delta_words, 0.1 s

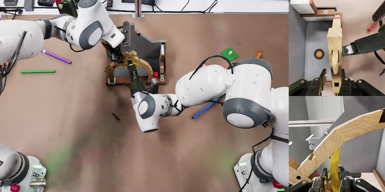R -59 962 654, -28 -1 96, 0 100 1, 28. L -104 924 665, 25 97 1, 0 1 -100, 30. Camera 1147, 1 89 45, 100 -1 0

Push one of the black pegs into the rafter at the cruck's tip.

R right 6 near 17 cw 1 close 1 L left 9 up 24 near 4 tipnear 1 open 1
